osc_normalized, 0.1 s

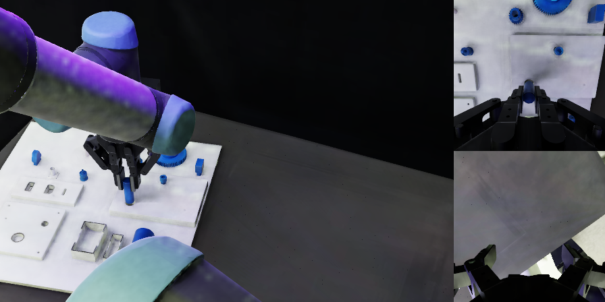R 328 -248 311, -1 1 -100, -67 -75 0, 85. L 465 315 74, 0 0 -100, 16 -99 0, 15. Camera -317 -148 911, 71 26 -66, 34 -94 0

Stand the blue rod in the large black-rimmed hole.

[0.000, 0.000, 0.000, 0.000, 0.000, 0.000, -1.00, -0.018, 0.018, 0.001, 0.000, 0.000, 0.000, 1.00]
